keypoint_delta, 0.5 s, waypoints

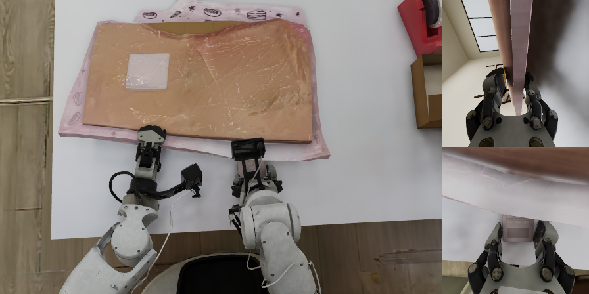R 74 1109 144, -6 87 49, 99 0 13, 67. L -147 1053 229, 13 23 96, -3 97 -23, 37. Camera 1131, 0 98 19, 100 0 0

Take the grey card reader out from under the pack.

R508497492513498504485498500 L500500500500486504499514497
